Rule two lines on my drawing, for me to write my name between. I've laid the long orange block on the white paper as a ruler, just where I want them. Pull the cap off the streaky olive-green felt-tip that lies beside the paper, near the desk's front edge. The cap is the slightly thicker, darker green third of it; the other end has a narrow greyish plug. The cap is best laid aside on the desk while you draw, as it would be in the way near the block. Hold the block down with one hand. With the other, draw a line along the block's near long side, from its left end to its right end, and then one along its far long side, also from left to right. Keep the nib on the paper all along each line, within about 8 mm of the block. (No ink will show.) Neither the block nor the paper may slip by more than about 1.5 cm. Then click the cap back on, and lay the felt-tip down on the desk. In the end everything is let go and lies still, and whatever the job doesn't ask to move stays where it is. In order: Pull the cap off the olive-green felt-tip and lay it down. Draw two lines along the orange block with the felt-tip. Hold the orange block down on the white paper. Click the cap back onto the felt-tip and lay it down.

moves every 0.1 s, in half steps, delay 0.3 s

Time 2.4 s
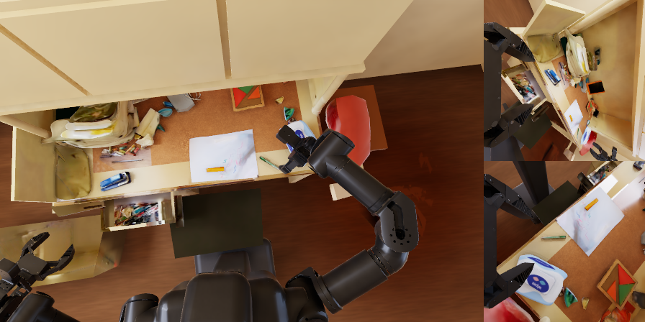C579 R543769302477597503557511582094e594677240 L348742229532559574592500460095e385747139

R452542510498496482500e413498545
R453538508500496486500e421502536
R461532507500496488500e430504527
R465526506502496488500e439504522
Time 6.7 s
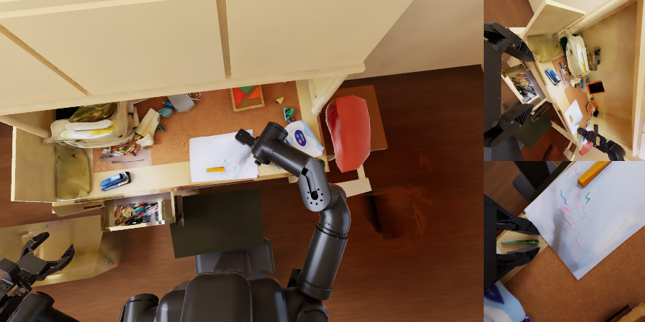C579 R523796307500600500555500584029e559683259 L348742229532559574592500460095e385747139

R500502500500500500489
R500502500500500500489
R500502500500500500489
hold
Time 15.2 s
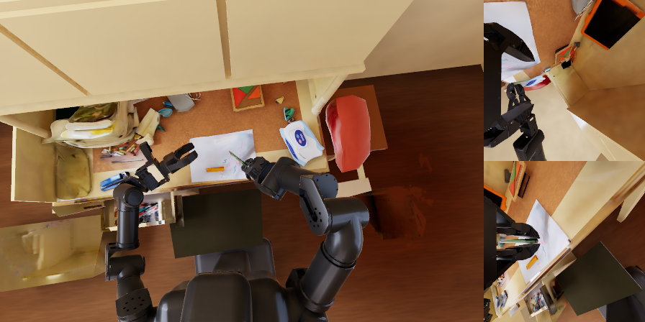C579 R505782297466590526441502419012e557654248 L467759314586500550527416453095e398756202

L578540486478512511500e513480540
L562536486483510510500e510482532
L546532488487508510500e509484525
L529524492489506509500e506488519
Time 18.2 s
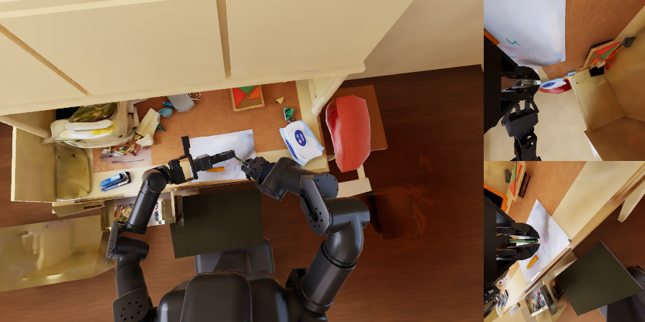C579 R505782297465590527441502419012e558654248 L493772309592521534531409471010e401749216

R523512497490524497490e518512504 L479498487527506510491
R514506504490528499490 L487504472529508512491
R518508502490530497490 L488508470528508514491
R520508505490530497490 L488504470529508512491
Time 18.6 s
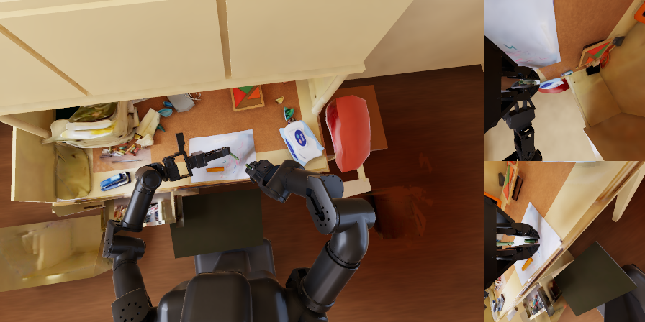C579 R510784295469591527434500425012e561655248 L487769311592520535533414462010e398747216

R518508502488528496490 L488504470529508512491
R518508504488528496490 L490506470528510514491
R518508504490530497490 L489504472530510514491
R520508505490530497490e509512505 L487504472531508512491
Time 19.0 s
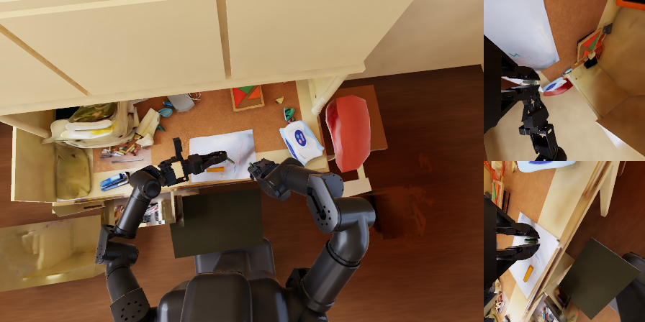C579 R514786296477594525419496442012e562657249 L484770305592521534538427443010e392747210

R518508502490528499490 L488506470529508512491
R516508504490530499490 L488508470529510512491
R518508502488530498490 L490504470529510512491
R518508502488528498490 L488506470529508512491
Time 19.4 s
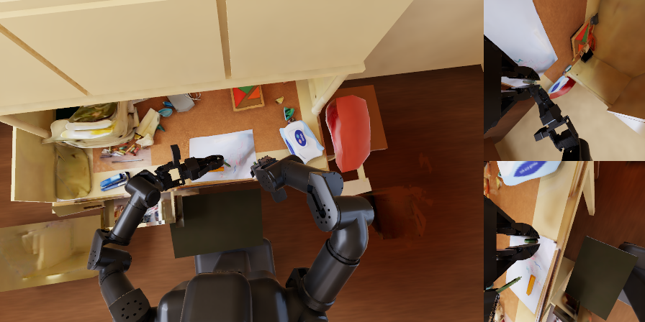C579 R518787297484596523408494461012e562658249 L481771300591523533540446426010e387747205

R520508505490528497490 L488506470529508512491
R520508503490530497490 L488508470528508514491
R520508503490530497490 L490506470529508512491
R520508503488530496490 L490504470529510512491
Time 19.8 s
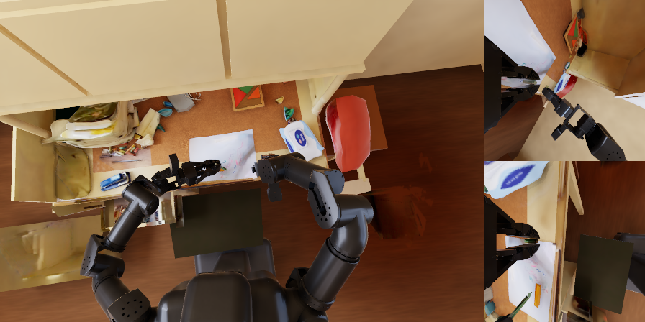C579 R521788297489598518402493482012e563660250 L478771295591524533539467414010e382745200

R520508503488530498490 L488506470529510512491
R520508505490530499490 L485504472529508512491
R522508503490528497490 L487506472527508512491
R514506502494516497490 L494506481515506508491
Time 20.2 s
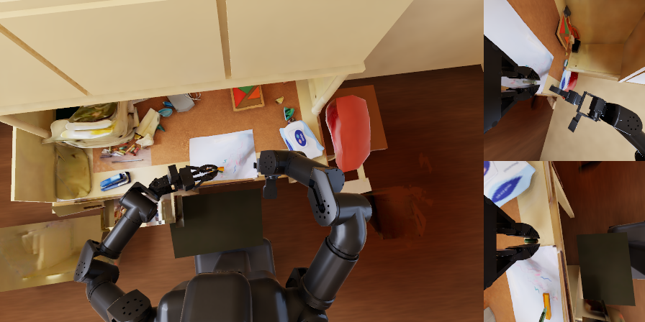C579 R524789298494599513400494505012e563662251 L475771290591525533536490407010e378744195

R512506502494516499490 L494504483515504506491
R514506502492520499490 L492502481519506509491
R514506504494518497490 L492506481517506508491
R512508502494518497490 L494504483517504506491
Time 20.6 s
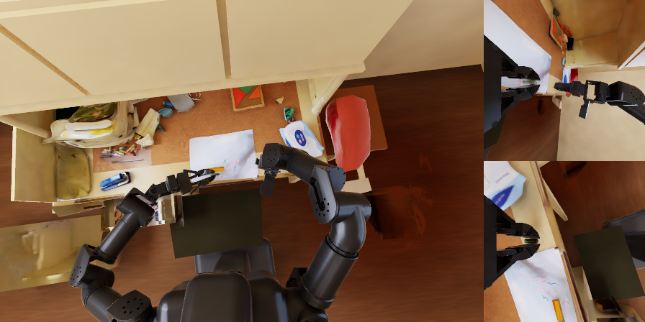C579 R527790298497600508402496521012e563664252 L473772286591526533532506405010e376743192

R512508502494518499490 L494504483517504506491
R512508502494516499490 L492504485515504506491
R512508502496514499490 L494502487511504506491
R508510501498508500490 L493504489511504506491
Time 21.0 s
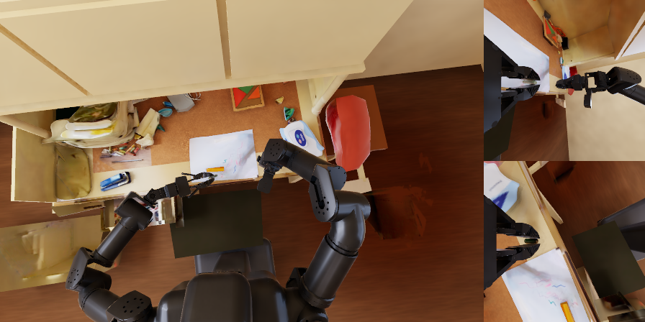C579 R529791298499600504406498534012e564666253 L471773283591527533528520406010e374742189

R508510501498506498490 L495502489512504504491
R506510501 L495504491510502503491
R504510502498504500490 L495506491509502505491
R502510500 L495504491509502505491
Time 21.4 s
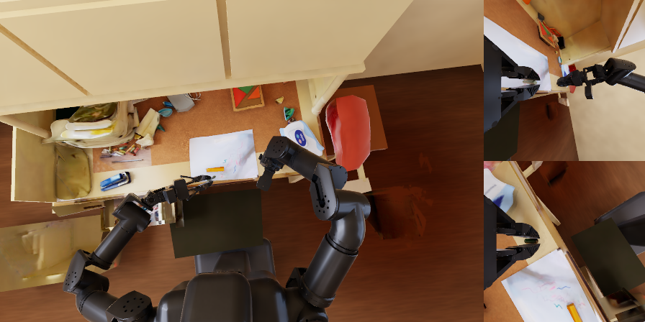C579 R531792298500600501409499541012e564667253 L470772280591527532524530408010e373741188

R502508500498504500490 L497502492508502503491
R502506498 L499502494
R502506500 L499502496504500501491
R500506500 L497502496506502503491
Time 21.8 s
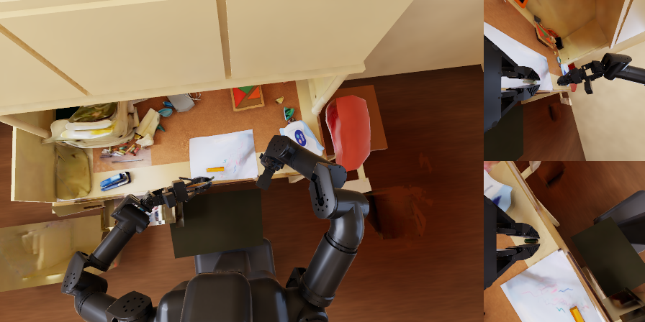C579 R531794299500600500410500543012e564668254 L469773279590528533522536409010e372740187

R500508500 L497502494508502503491
R500506502 L497502494508502503491
R500506502 L497502494506500503491
R500506502 L497502496506500503491
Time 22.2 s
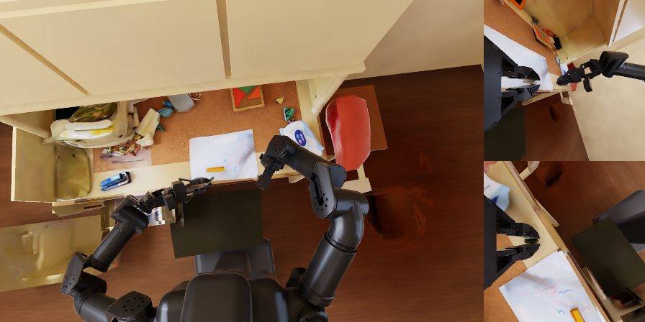C579 R531794298500600500410500544012e564669254 L469773278590528533520540411010e372740186

R500508500 L499502494506502503491
R500508500 L499502494506502503491
R498508500 L497502496506502503491
R498506502 L497502496506502501491
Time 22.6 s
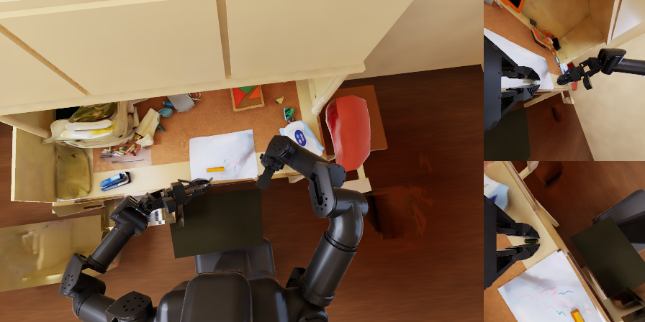C579 R532795298500600500410500544012e564670254 L468773277590528533519544412010e371739185

R498504502 L496502498
hold
hold
hold
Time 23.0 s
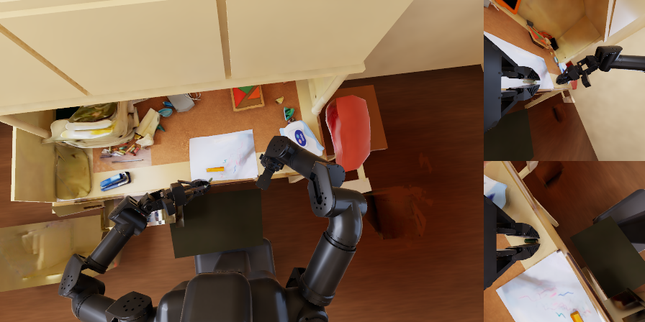C579 R532796299500600500410500544012e564670255 L468773276590528533517547414010e371739185

R500502500500500500537
R500502498500500500537
R500500500500500500532
R500500500500500500515
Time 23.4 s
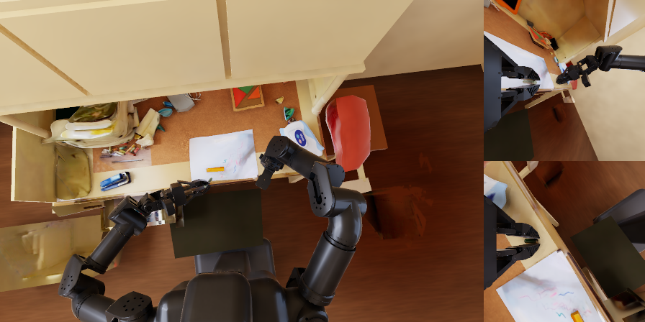C579 R531796299500600500410500544015e564670255 L468773276590528533517547414010e371739185

R500500500500500500505
hold
hold
hold
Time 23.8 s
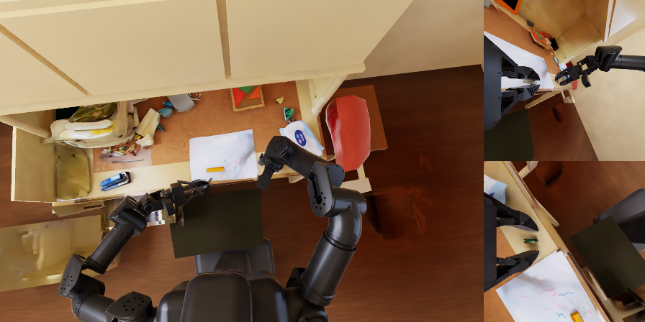C579 R531796299500600500410500544047e564670255 L468773276590528533517548414010e371739185

R500488500
R500476500
R500468500
R502468500
R502468498
R502468498
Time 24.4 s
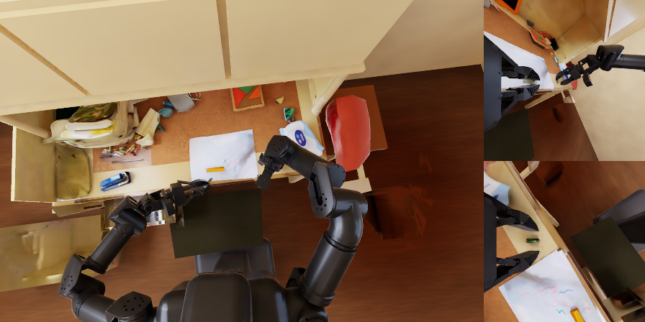C579 R531793299500600501410500544048e564668254 L468773276590528533517548414010e371739185

R502468498
R500476500
R500488500
hold
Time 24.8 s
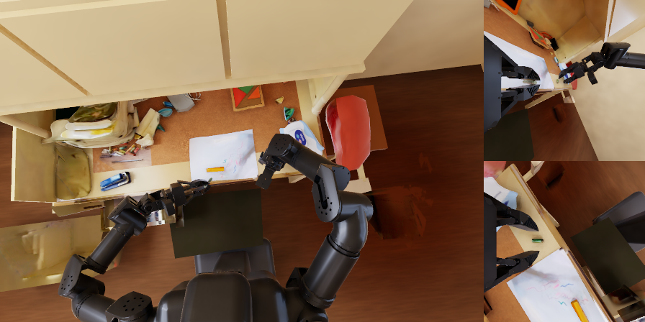C579 R531787299500600500410500544048e565665252 L468773276590528533517548414010e371739185

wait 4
R490502501498502502500e498506504
R463508503495510505500e494522511
R425518506491518511500e491544523
R391522504481528520500e486566530
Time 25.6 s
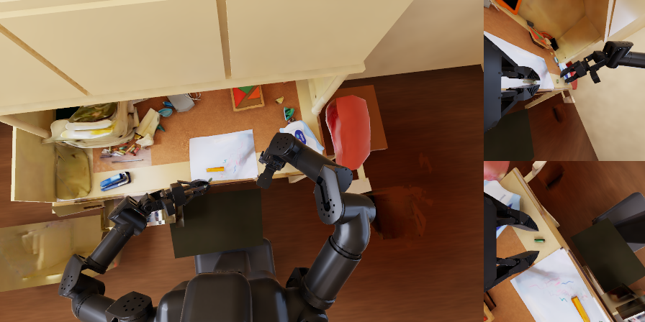C579 R531785298499600500410500545048e566665252 L468773276590528533517548414010e371739185

R369522499472536527500e486582532
R360516494466542530500e486594528
R357506483455546533500e487602523
R365492481449546536500e488604517
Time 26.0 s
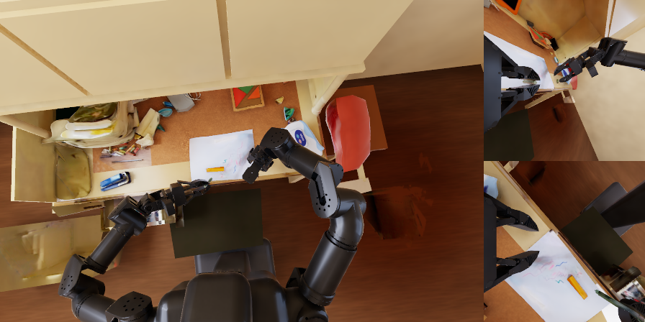C579 R511788298486598488421497561048e564676256 L468773276590528533517548414010e371739185

R381482483445544537500e491600509
R405474488445542537500e494592501
R430472497451536532500e497578496
R455474502462526525500e499558494
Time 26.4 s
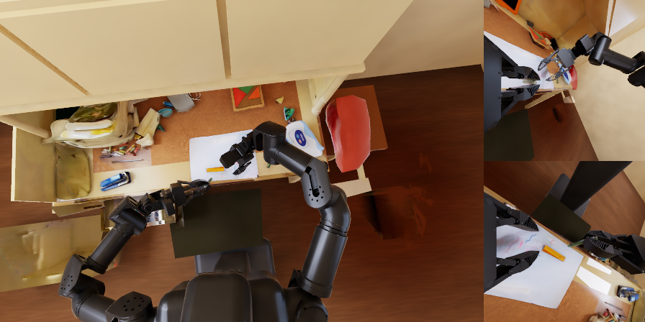C579 R484786294456582463444507583048e562694260 L468773276590528533517548414010e371739185

R475484505478516517500e499536496
R492498503491508507500e500516498
hold
hold
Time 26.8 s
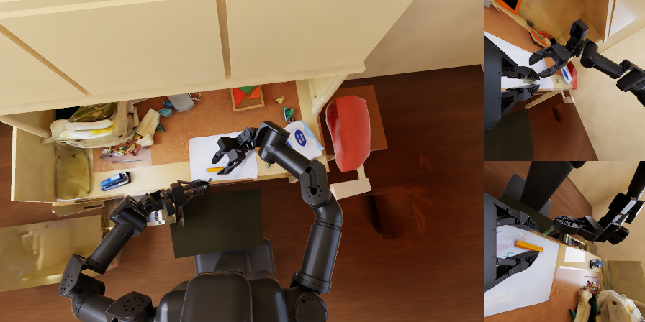C579 R473781293434560454458521588048e561706259 L468773276590528533517548414010e371739185

hold
hold
R504510502500500498460 L503502504
R506518503500500498460 L505502511
R504522502500498500461 L506502513
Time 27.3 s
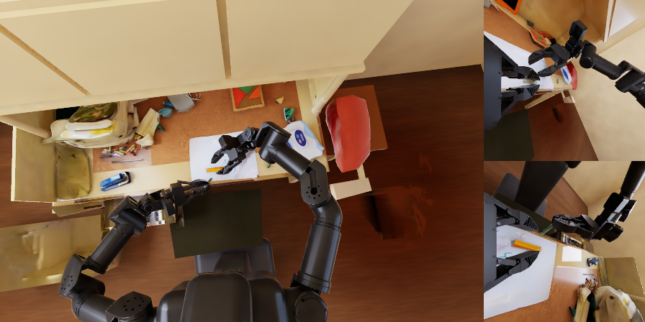C579 R473781293433559454459522588048e561708259 L468773276590528533517548414010e371739185

R504522501500498500479 L504502513
R504520502500498500493 L505504511
R502516502 L505502509
R502514500 L505502507500498500491
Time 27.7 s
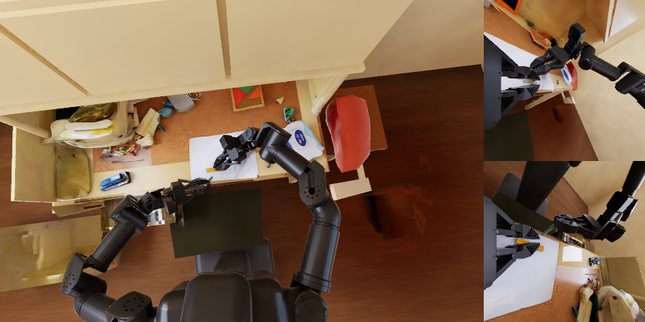C579 R474784294434559454459522588000e560710259 L468774278590527533517548414010e372740186

R502512500 L503502506
R502512502 L505500507
R500512500 L505502507
R500510500 L503502506
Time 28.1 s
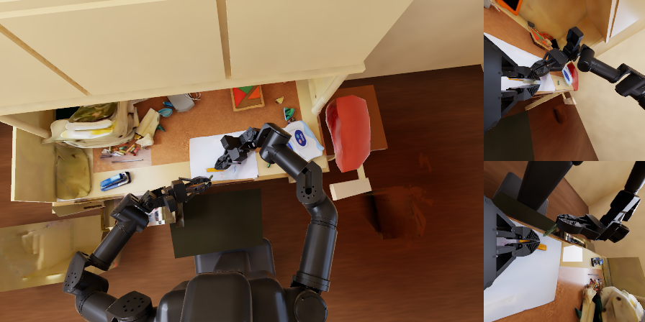C579 R475787295434559454459522588000e558712259 L468775280590528534518548414010e373741187

R500508500 L503500504
R500508500 L503500504
R498504500 L504500502
R498504500 L502500502
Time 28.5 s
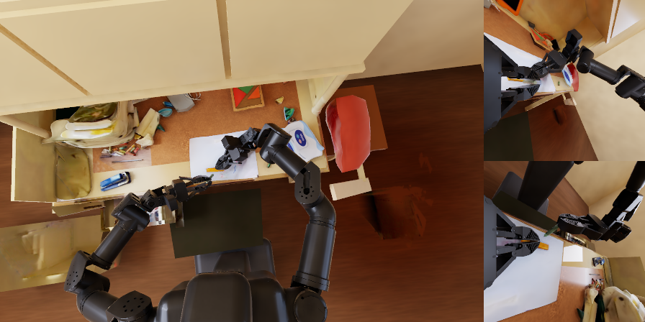C579 R475789295434559454459522588000e557714258 L469775281590527535518548414010e374741188

R498504498 L504500502
R498506498 L503500504
R498506498 L503500504
R498508500 L503500504
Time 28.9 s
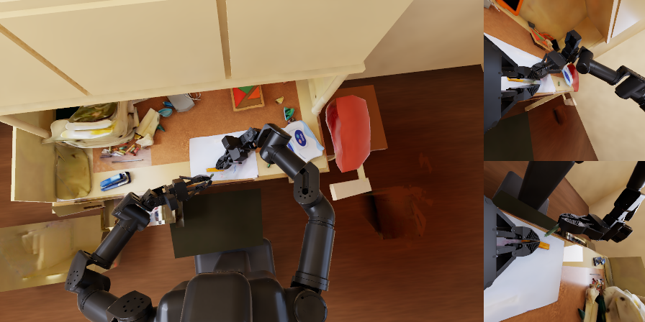C579 R475790295434559454458522588000e557714258 L469775282590528535519548414010e374742188

R498508500 L504498502
R498506498 L504498502
R498506498 L503500504
R498506500 L503500504
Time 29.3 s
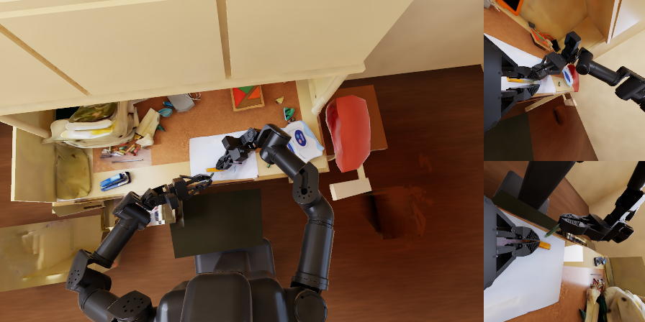C579 R475791295434559454459522588000e556715258 L469776282590528535518548414010e374742189

R498508500 L504500502
hold
hold
hold
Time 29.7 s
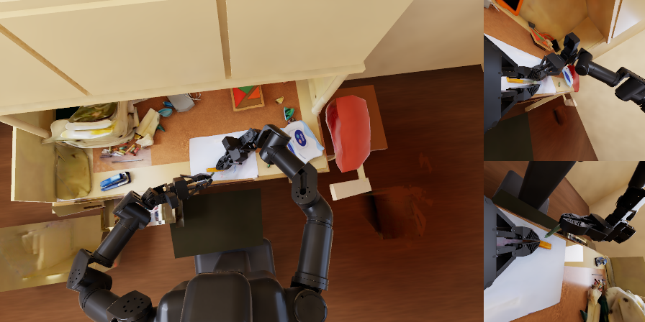C579 R475792295434559454458522588000e555716258 L469776283590528535519548414010e375743189

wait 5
R500502498
R500504498
R502504498
R502504498
R502504498
R502504500
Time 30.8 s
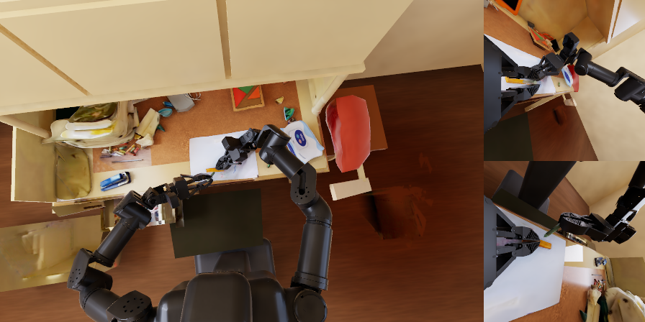C579 R475793295434559454458522588000e555717258 L470776283590527534518548414010e375743189

R502504500
R502504500
hold
hold
hold
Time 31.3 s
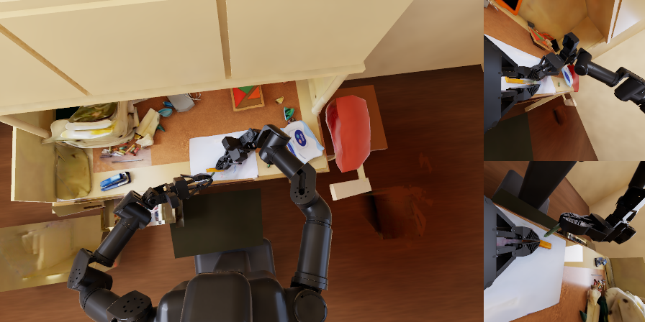C579 R475793295434559454458522588000e555717258 L470776283590527534518548414010e375743189

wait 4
R502504500 L490504497
R502506500 L480508495
R502506500 L473510492
R502504500 L471510492
R502504498 L469510492
R502506498 L469510494
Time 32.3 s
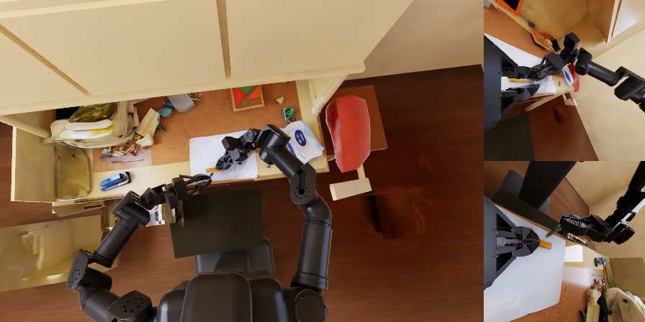C579 R475793295434559454458522588000e555717258 L467777282590528534518548414010e374742189

R502506500 L469510494
R502506500 L476506495
R502506500 L484510500
R502504498 L487512504
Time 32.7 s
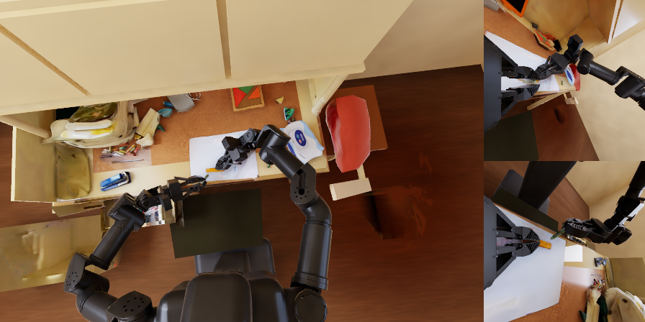C579 R475793295434559454458521588000e555717258 L462779280590527534518548414010e373741187

R502504498 L493512507
R502506500 L499510506
R504506501 L503506506
R504506501 L503506504
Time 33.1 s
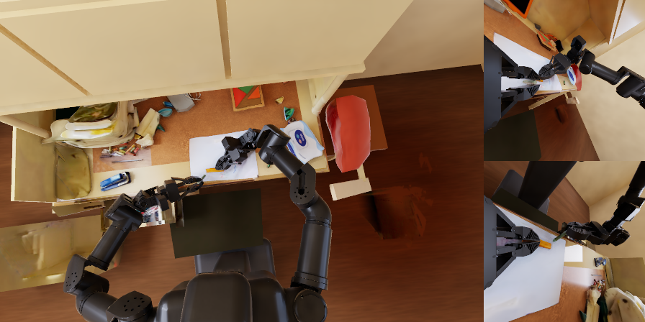C579 R474793295434559454458521588000e554717258 L459781281590528534518547414010e373742187

R504504501 L502506502
R504504501 L500506500
R504506501 L506504499
R504506501 L516504498
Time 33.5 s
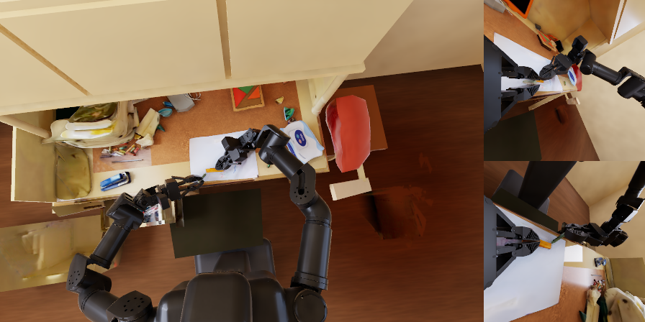C579 R474793295434559454457521588000e554717258 L460782282590527534518548414010e374743188

R504504501 L523506497
R504504501 L525504497
R504506501 L522504499
R504506501 L522504499
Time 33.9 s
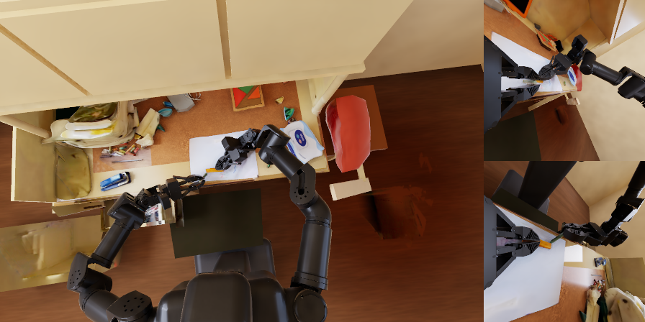C579 R474793295434559454457521588000e554717258 L462782282590527534518548414010e375743188

R504504501 L522504499
R504504501 L522504499
R504506501 L524504499
R504506501 L524504499
